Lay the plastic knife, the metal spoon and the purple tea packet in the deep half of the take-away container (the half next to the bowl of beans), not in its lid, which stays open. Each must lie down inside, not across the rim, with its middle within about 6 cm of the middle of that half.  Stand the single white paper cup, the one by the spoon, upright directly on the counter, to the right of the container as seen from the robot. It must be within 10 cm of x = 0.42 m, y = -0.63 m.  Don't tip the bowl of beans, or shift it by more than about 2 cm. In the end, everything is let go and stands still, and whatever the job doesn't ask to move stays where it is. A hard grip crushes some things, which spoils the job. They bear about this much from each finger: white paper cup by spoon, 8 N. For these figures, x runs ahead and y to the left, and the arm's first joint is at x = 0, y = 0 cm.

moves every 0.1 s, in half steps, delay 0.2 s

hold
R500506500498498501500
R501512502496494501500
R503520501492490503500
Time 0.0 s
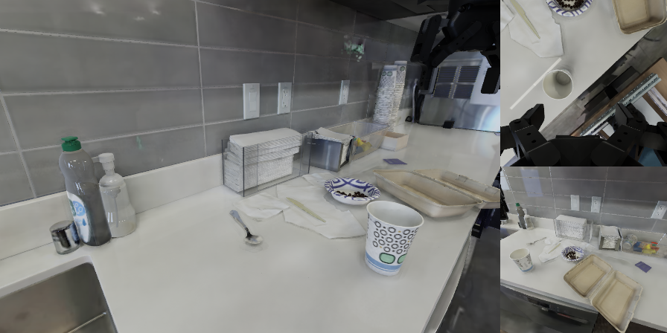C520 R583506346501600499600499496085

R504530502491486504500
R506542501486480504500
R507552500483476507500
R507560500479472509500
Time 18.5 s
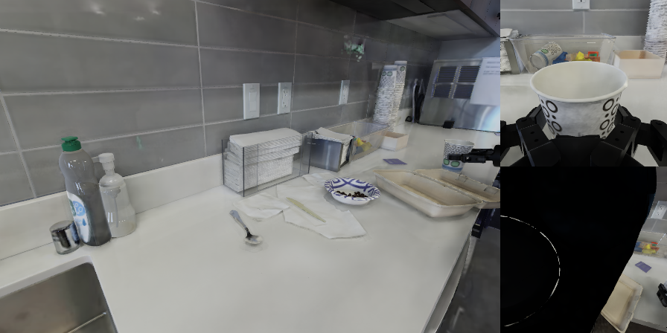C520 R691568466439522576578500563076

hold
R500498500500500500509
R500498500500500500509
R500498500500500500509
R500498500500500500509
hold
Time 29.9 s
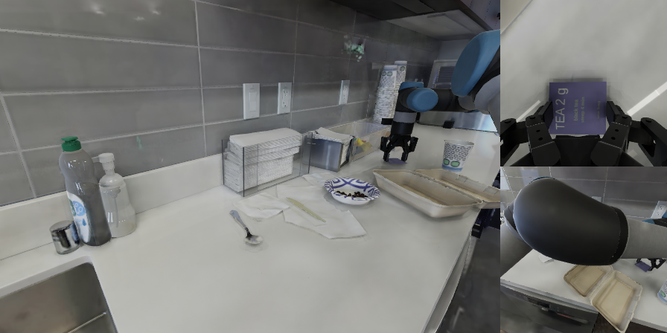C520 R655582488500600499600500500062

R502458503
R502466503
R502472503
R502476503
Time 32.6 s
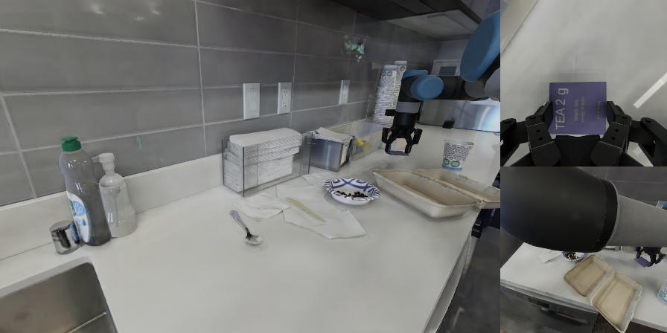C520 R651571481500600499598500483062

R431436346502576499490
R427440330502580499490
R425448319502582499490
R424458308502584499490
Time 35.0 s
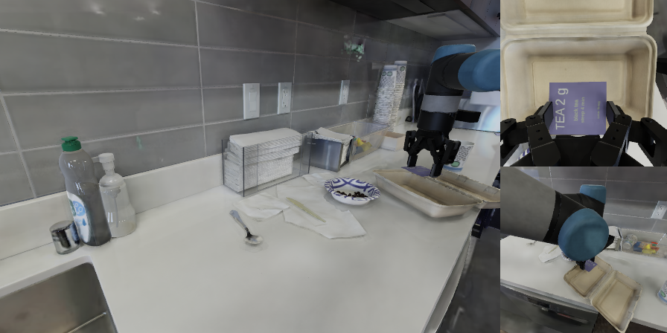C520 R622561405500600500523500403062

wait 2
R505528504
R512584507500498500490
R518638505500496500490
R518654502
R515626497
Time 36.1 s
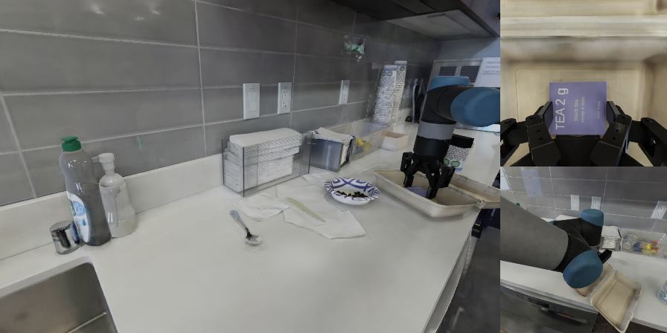C520 R624579405501600501525501403062

R503512498
R502510499
R502506499
hold
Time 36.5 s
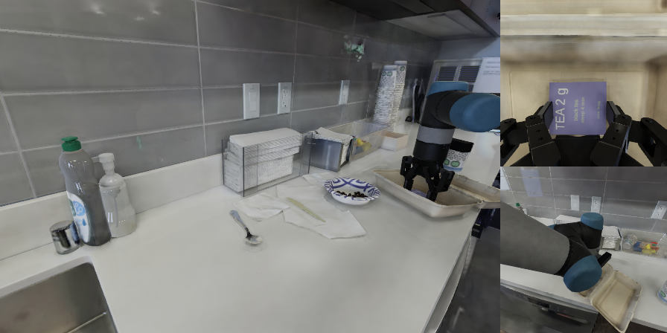C520 R625580405501600500525500403062

hold
hold
hold
hold
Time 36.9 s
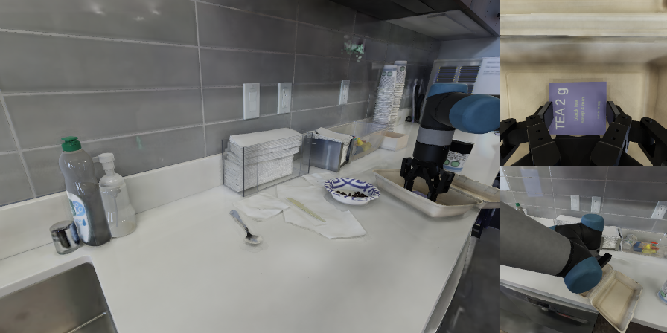C520 R625581405500600500525500403062

R500498500500498500518
R500498500500498500518
R500498500501498502518
R498498501501500502518
R498498501501500502514
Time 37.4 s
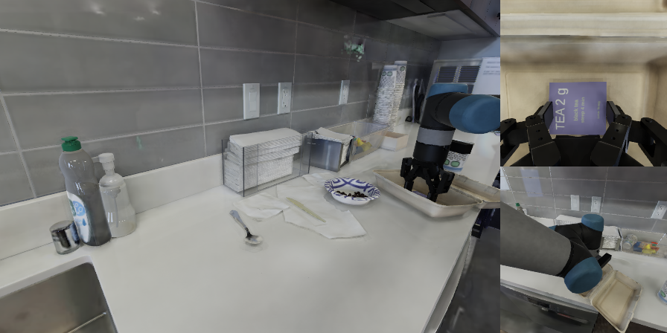C520 R625581405500600500525499403065

hold
hold
hold
hold
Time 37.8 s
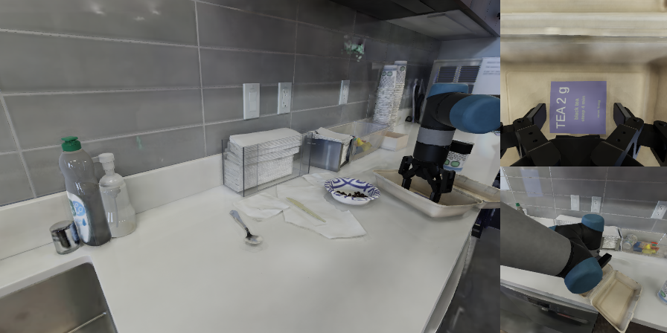C520 R625581405500600500526500403080

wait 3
R500486500
R500474500
R502464499
R501456502
R501462502
R501460502499500498470
R502458503500500500470
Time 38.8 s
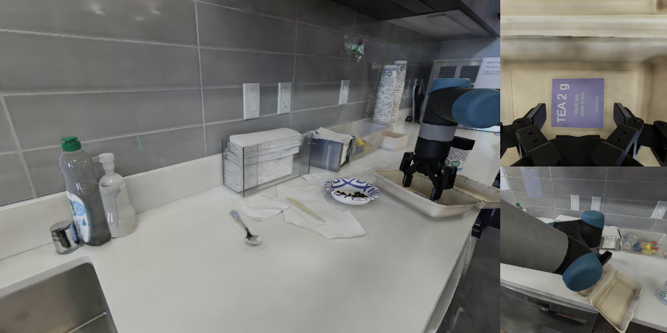C520 R625577405500600500525500403080

R502454503500500500470
R501450504
R499458503500500500481
R499456503
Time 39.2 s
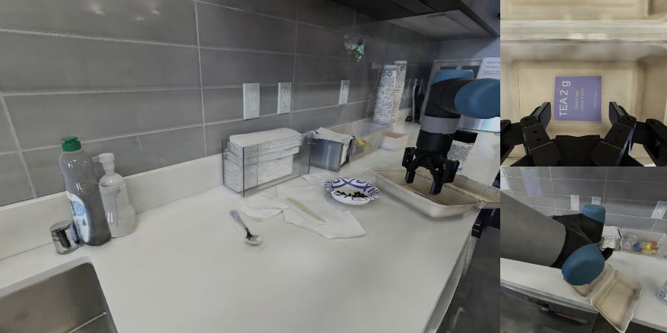C520 R625572405500600500525500403054

R499456503
R499452503
R499450503
R499458503
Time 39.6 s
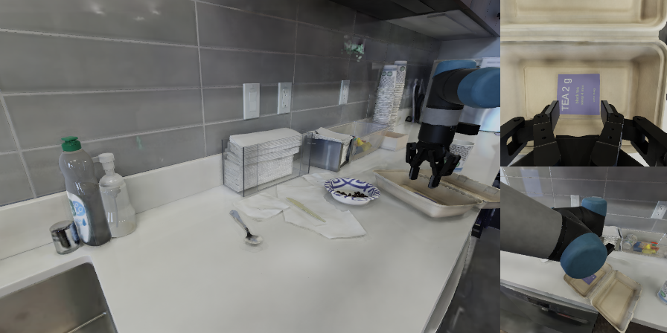C520 R625568405500600500525500403050

R499468503
R499480503
R499488503
R499492503
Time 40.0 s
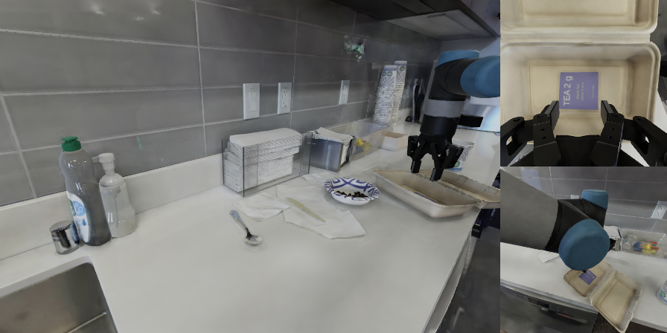C520 R625563405500600500525500403051

R499494503
R501496502
hold
hold
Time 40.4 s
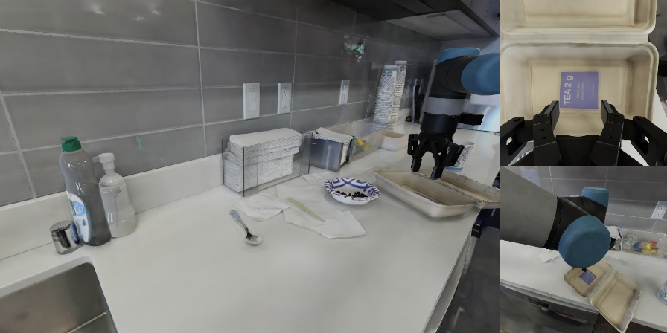C520 R625562405500600500525500403051

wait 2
R494502502500496500500
R478502503500486500500
R455504504500468500500
R424508505500448500500
R392512505500428500500
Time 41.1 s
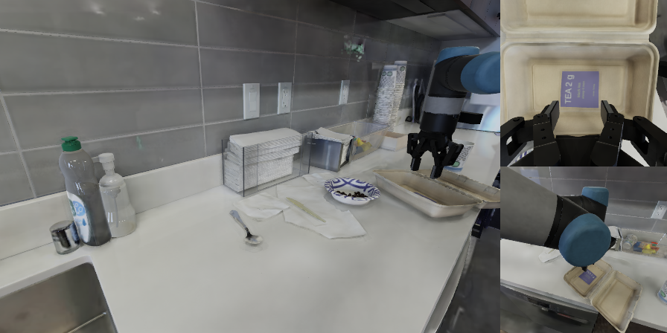C520 R624562405500600500527500404051

R362518503499408498500
R335522497499392498500
R313524490499378498500
R298526479499368498500
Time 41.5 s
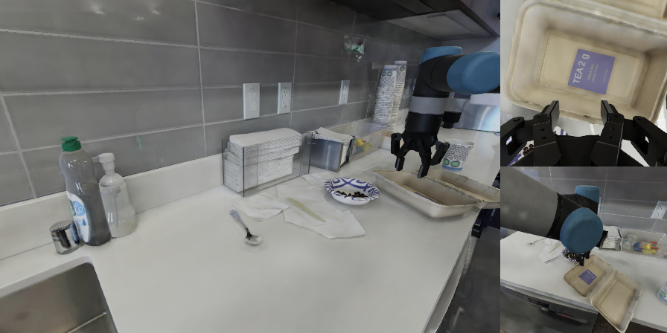C520 R612562406500600500552500415051

R287528466497360499500
R282530455497358499500
R285530444497358499500
R291530435498362501500
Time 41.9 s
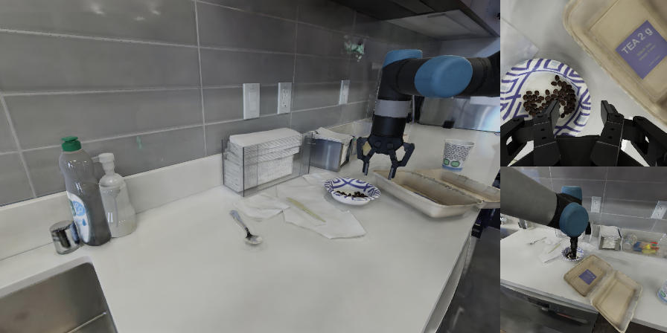C520 R586564403500600500592500460051

R305530428500370500500
R323528426500382500500
R347526429500398500500
R377524438499416498500
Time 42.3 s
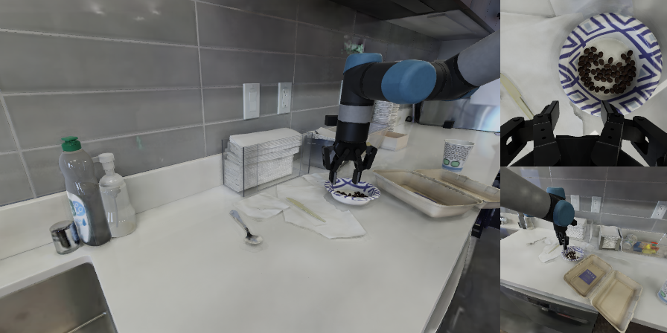C520 R564566397500600500600500509051

R410520452497438499500
R443518468497460499500
R466514482497478499500
R483512489497488499500
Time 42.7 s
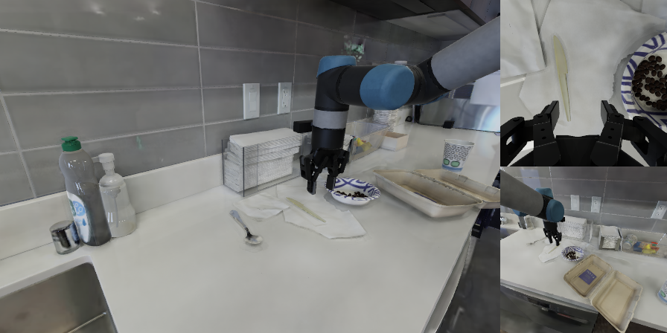C520 R547568389500600501588500547051

R492512496
R496512498
R498512497
R499510498
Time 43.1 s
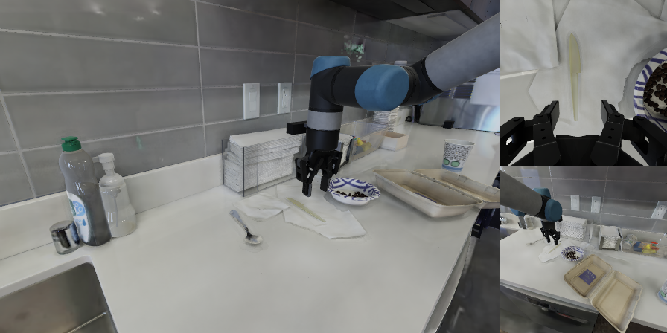C520 R545568388500600500586500551051

R499508498
R500506500
hold
hold
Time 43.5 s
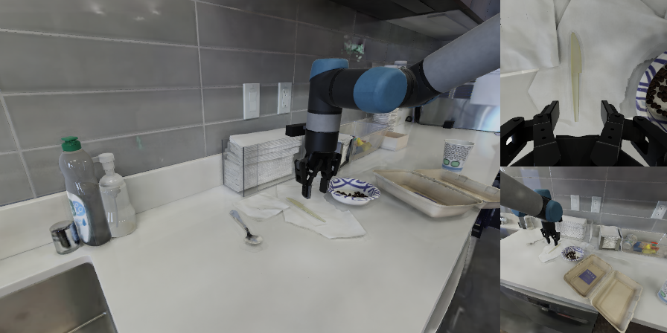C520 R545570388500600499585500552051

hold
hold
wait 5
R497506499502502499473
R493514500502502499473
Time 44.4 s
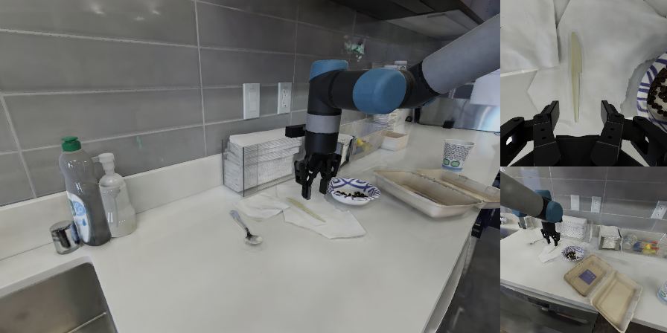C520 R545570388500600499585500552051

R490522499500502500473
R489528498
R489532498500500500484
R489532498
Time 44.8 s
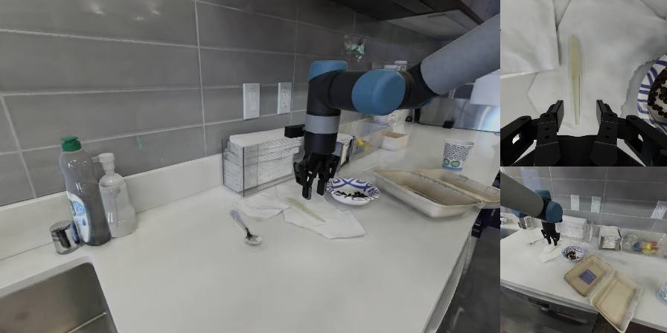C520 R544571388500600500586500551025

R491528497
R494528494
R497528495
R498526494
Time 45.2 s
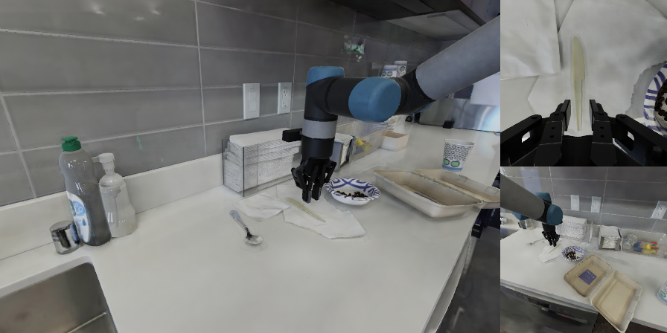C520 R543574389500600501586500551024

R500526493
R501524494
R501524494
R501522494
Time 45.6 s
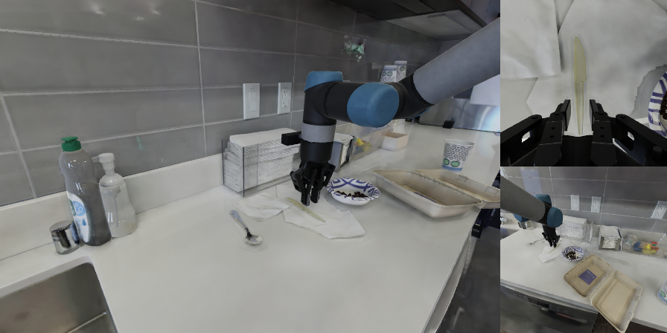C520 R542576388500600501586500551024

R501520494
R501520494
R501518494
R501518494
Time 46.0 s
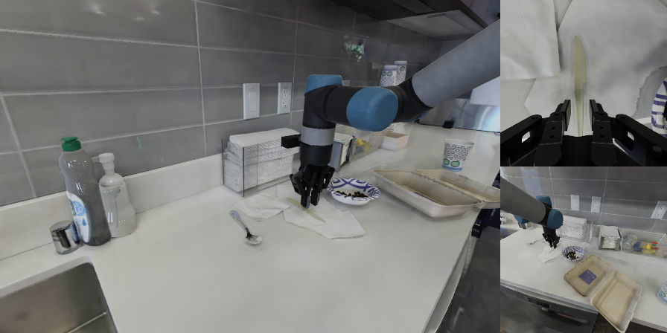C520 R542577388500600501586500551024

R501518494
R501518494
R501516494
R501516494
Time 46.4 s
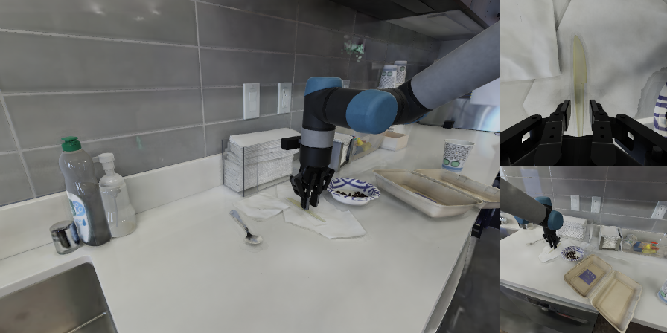C520 R542578389500600501586500551024

R501516494
R501516494
R501516494
R503516493
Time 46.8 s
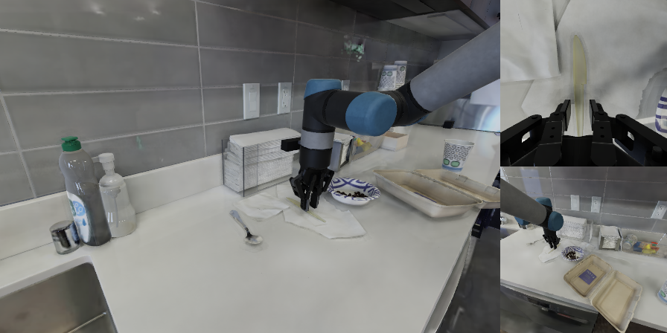C520 R542579389500600501586500551024

R503514493
R503512493
R501512494
R501510494
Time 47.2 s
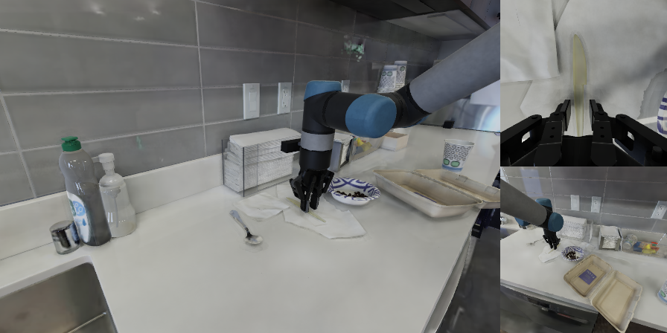C520 R542580388500600501586500551024

R501508494
R501506494
R501504497
hold
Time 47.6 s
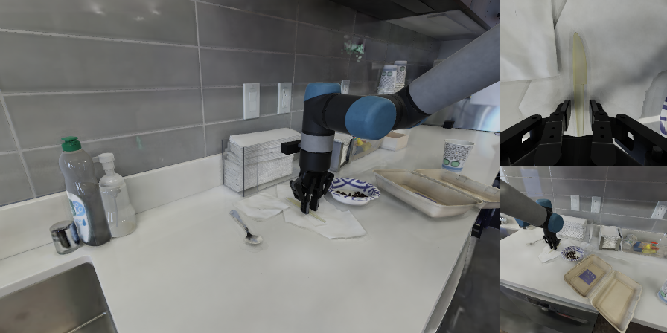C520 R542581388500600500586500551024

hold
hold
hold
hold
